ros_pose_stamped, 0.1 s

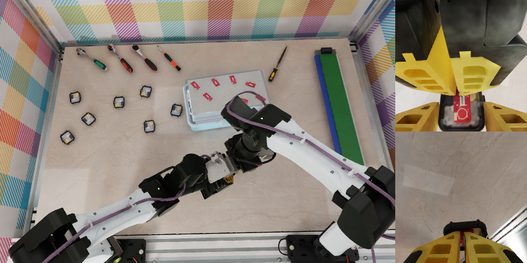R 225 -57 120, -18 24 -95, -92 -38 7, 3. L 210 -32 112, 32 -78 -54, -92 -39 1, 37. Camera 28 38 902, 36 1 -93, -2 -100 -2
right_pose: {position: {x: 0.2247, y: -0.0566, z: 0.1196}, orientation: {x: -0.819, y: 0.553, z: 0.143, w: 0.051}}
right_gripper: {position: 0.0032}
left_pose: {position: {x: 0.2103, y: -0.0323, z: 0.1121}, orientation: {x: 0.732, y: -0.483, z: 0.399, w: 0.269}}
left_gripper: {position: 0.0367}

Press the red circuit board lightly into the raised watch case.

right_pose: {position: {x: 0.2158, y: -0.0512, z: 0.1146}, orientation: {x: -0.817, y: 0.549, z: 0.168, w: 0.047}}
right_gripper: {position: 0.0025}
left_pose: {position: {x: 0.2113, y: -0.0339, z: 0.1156}, orientation: {x: 0.728, y: -0.481, z: 0.406, w: 0.270}}
left_gripper: {position: 0.0000}
